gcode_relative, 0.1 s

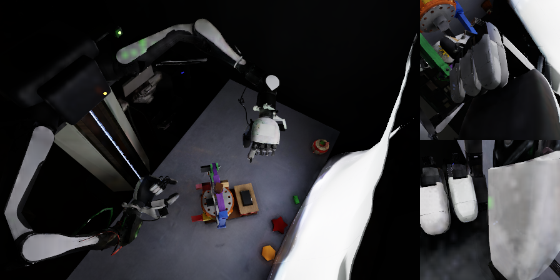R 290 -10 84, 70 71 -11, 72 -69 8, 36, tips 10 101 78, 9 40 84, 20 75 15, 38 74 5, 55 71 -2. L 458 227 201, -36 -49 -80, 62 -76 18, 33, tips 22 -100 76, 22 -41 77, 18 -72 14, 37 -71 2, 52 -70 -7. Camera 555 -161 951, -28 41 -87, 83 56 0

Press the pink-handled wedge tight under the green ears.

M2
